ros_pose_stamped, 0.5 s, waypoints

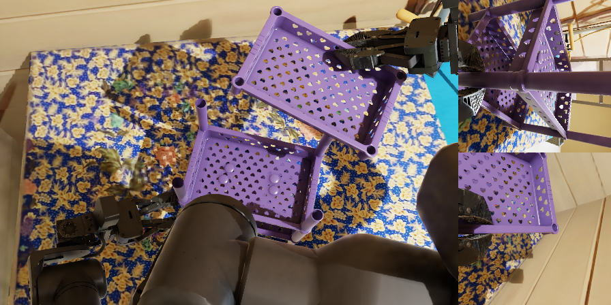R 463 101 359, 4 86 -51, 96 -17 -21, 11. L 170 323 108, 52 -78 -34, -83 -56 0, 18. Camera -23 197 1030, 34 7 -94, 24 -97 1
right_pose: {position: {x: 0.4626, y: 0.1013, z: 0.3588}, orientation: {x: -0.698, y: -0.518, z: -0.314, w: 0.382}}
right_gripper: {position: 0.0115}
left_pose: {position: {x: 0.1697, y: 0.3227, z: 0.1079}, orientation: {x: 0.723, y: -0.385, z: 0.505, w: 0.271}}
left_gripper: {position: 0.0176}

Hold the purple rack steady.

right_pose: {position: {x: 0.5450, y: -0.0723, z: 0.3259}, orientation: {x: -0.745, y: -0.443, z: -0.365, w: 0.340}}
right_gripper: {position: 0.0000}
left_pose: {position: {x: 0.1697, y: 0.3228, z: 0.1079}, orientation: {x: 0.723, y: -0.385, z: 0.506, w: 0.271}}
left_gripper: {position: 0.0000}
